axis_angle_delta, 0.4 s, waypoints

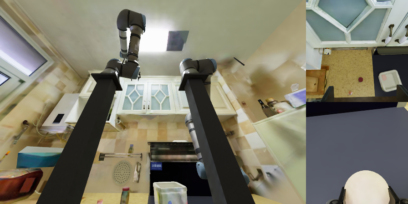R 397 -504 139, 69 -15 -71, -21 -98 0, 58. L 375 225 1194, 48 -1 -88, -1 -100 1, 88. Camera -459 -25 305, 83 1 55, 0 -100 0

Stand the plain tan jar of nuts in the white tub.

right position: 2.3 10.1 12.2; rotation: -0.16 -0.98 0.08 0.1; gripper: 1.8
